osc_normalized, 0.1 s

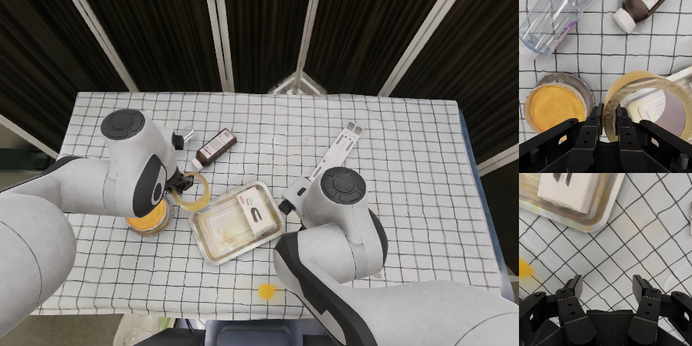R 371 -129 123, -4 -1 -100, 75 -66 -2, 58. L 463 230 136, -1 1 -100, 2 -100 -1, 13. Camera 235 3 863, 37 0 -93, 4 -100 1

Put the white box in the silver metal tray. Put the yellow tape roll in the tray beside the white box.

[-0.042, -0.084, -0.003, -0.001, -0.001, 0.053, -0.21, -0.039, -0.074, -0.010, 0.000, 0.000, 0.000, 0.99]
